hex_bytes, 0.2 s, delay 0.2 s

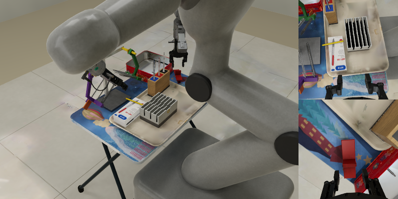R 140 779 1317, 1 99 -12, -100 0 -9, 44. L -110 618 900, 40 79 46, 76 0 -65, 43. Camera 860, 0 61 80, 100 0 0

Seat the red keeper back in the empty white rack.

7F48088A07EF8058066F38008008008008008005F3
